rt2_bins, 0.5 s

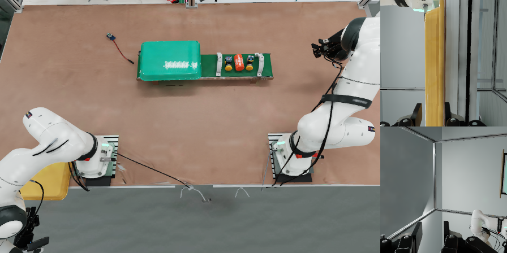R 427 -578 298, 2 93 38, 1 38 -93, 32. L -304 828 14, 100 -5 1, 1 -1 -100, 32. Camera -178 14 1068, 27 0 -96, -1 -100 -1

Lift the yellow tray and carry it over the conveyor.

0 128 128 128 128 128 128 163 128 128 127 128 128 128 163
